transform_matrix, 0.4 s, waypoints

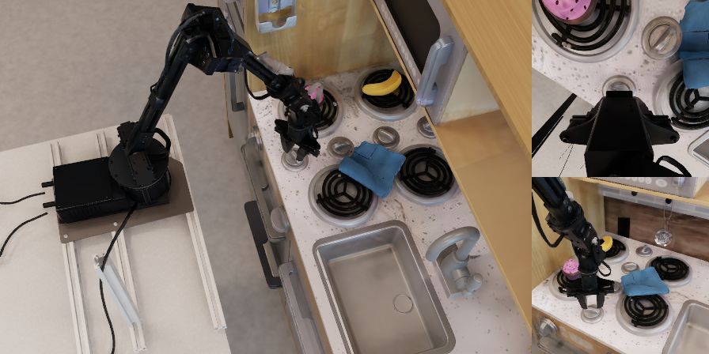R 285 46 45, -1 0 -100, 64 -77 -1, 21. Camera 81 -606 1148, 11 48 -87, 98 -22 0
matrix: 0.765 0.644 -0.008 0.285 0.644 -0.765 0.004 0.046 -0.004 -0.008 -1.000 0.045; gripper: 0.021

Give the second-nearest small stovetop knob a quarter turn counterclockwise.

matrix: 0.945 0.328 -0.003 0.317 0.328 -0.945 0.008 0.049 0.000 -0.008 -1.000 0.050
